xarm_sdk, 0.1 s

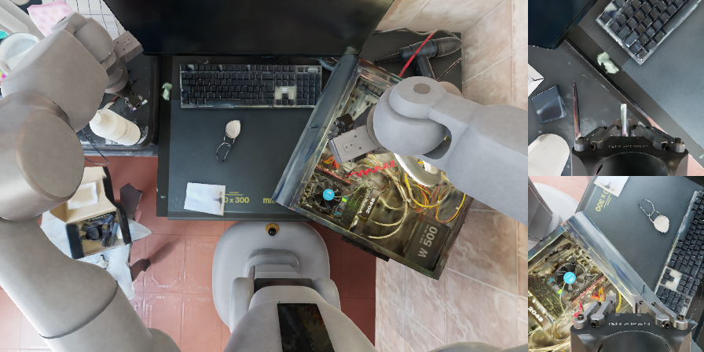R 408 -92 283, 6 13 -99, 91 41 11, 23. L 531 401 125, -7 5 -100, -72 -70 1, 8. Camera 295 74 971, 5 -2 -100, 2 -100 2
right.set_servo_cartesian([408.4, -92.0, 283.0, 173.9, -5.5, 114.9])
right.set_gripper_position(192)
left.set_servo_cartesian([530.5, 401.4, 125.5, 179.2, 4.7, -45.9])
left.set_gripper_position(70)

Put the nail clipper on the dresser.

right.set_servo_cartesian([408.5, -91.9, 283.0, 173.9, -5.5, 114.9])
right.set_gripper_position(197)
left.set_servo_cartesian([535.3, 417.5, 115.4, 179.9, 5.3, -44.9])
left.set_gripper_position(0)
